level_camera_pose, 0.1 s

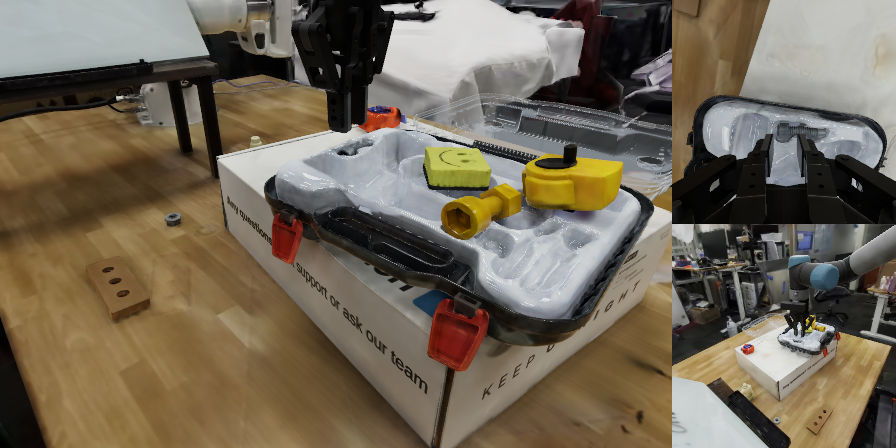R 11 119 423, 0 100 0, 56 0 83, 22. Camera 331, 0 51 86, 100 1 0
R503530356500600500556500583022

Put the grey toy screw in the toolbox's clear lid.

R503532355500600500556500583022
